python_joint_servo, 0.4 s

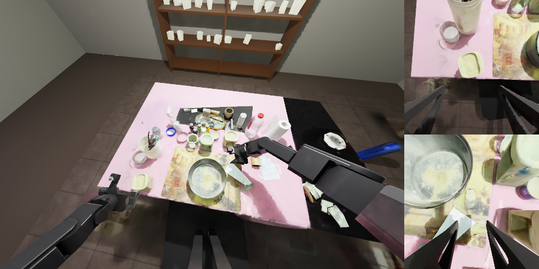R joints -27 28 60 -58 -4 48 8, 452 -150 87, 0 50 -86, 100 -4 -2, 53. L joints -40 -47 -12 106 40 13 -26, 265 361 176, 45 -6 -89, -13 -99 0, 100. Torso joints 0. Base. Camera 219 24 776, 50 0 -87, 0 -100 0
right.servo_j([-0.472, 0.496, 1.050, -1.004, -0.062, 0.837, 0.145])
right.gripper.move(0.053)
left.servo_j([-0.707, -0.820, -0.211, 1.842, 0.703, 0.234, -0.457])
left.gripper.move(0.100)
torso.move(0.000)
base.move(0.000, 0.000, 0.000)

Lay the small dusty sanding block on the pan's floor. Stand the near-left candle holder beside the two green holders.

right.servo_j([-0.491, 0.483, 1.075, -0.968, -0.033, 0.852, 0.092])
right.gripper.move(0.054)
left.servo_j([-0.697, -0.803, -0.226, 1.806, 0.693, 0.226, -0.433])
